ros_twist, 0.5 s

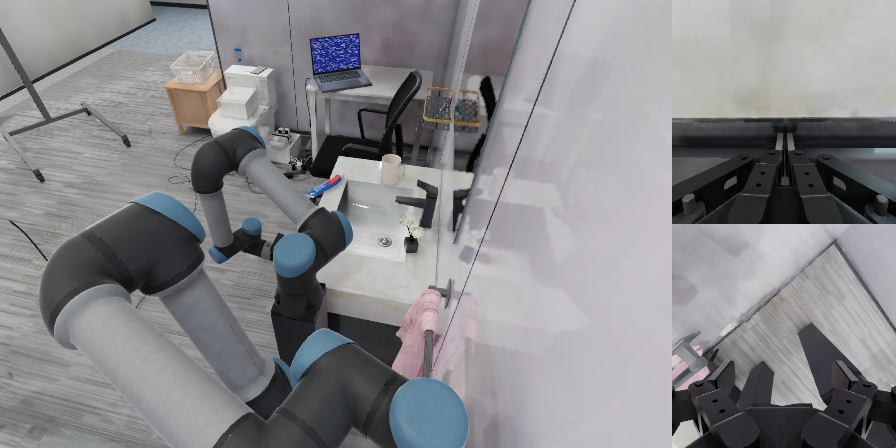R 324 -245 878, -1 0 -100, -64 -77 1, 85. L -79 579 348, 98 0 -21, 0 -100 0, 1. Camera 269 -397 1557, -16 70 -69, 97 23 0

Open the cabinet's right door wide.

right_twist: {linear: {x: 0.000, y: 0.000, z: 0.000}, angular: {x: 0.00, y: 0.00, z: 0.00}}
right_gripper: {position: 0.085}
left_twist: {linear: {x: -0.052, y: -0.002, z: 0.000}, angular: {x: 0.00, y: 0.00, z: 0.00}}
left_gripper: {position: 0.000}
